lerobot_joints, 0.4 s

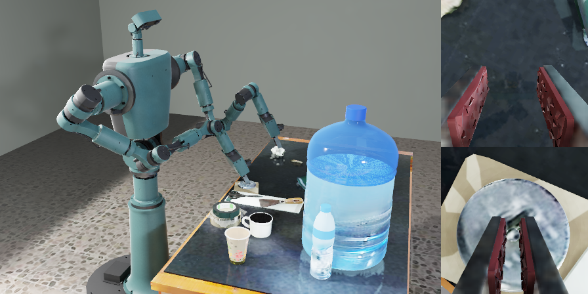R joints 136 -125 19 48 16 -73 -141, 401 132 36, 37 28 -89, 62 -79 0, 7. L joints -110 -98 127 -113 20 122 -54, 481 335 139, 38 20 -91, 48 -88 1, 28. Camera 948 -1674 871, -32 88 -34, 94 34 0
{"right_j1.pos": 135.9, "right_j2.pos": -125.4, "right_j3.pos": 19.1, "right_j4.pos": 48.2, "right_j5.pos": 16.4, "right_j6.pos": -72.7, "right_j7.pos": -141.4, "right_grip.pos": 8, "left_j1.pos": -110.3, "left_j2.pos": -98.1, "left_j3.pos": 126.7, "left_j4.pos": -113.1, "left_j5.pos": 19.9, "left_j6.pos": 121.7, "left_j7.pos": -53.8, "left_grip.pos": 32}

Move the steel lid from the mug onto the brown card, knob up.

{"right_j1.pos": 135.7, "right_j2.pos": -125.4, "right_j3.pos": 18.7, "right_j4.pos": 47.4, "right_j5.pos": 16.4, "right_j6.pos": -71.9, "right_j7.pos": -141.5, "right_grip.pos": 39, "left_j1.pos": -110.3, "left_j2.pos": -98.1, "left_j3.pos": 126.7, "left_j4.pos": -113.1, "left_j5.pos": 19.9, "left_j6.pos": 121.7, "left_j7.pos": -53.8, "left_grip.pos": 32}
